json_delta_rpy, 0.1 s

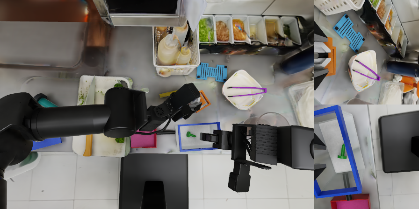R 254 -192 139, 3 33 -94, 11 94 33, 23. L 392 -147 149, 38 -72 -58, -86 -51 8, 44. Camera 293 -6 707, 14 -1 -99, 0 -100 1

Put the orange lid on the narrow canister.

{"right": {"grip": 0.20}, "left": {"position": {"x": 0.2, "y": -5.7, "z": 0.7}, "rotation": {"roll": -1.7, "pitch": 0.4, "yaw": 0.1}, "grip": 0.40}}
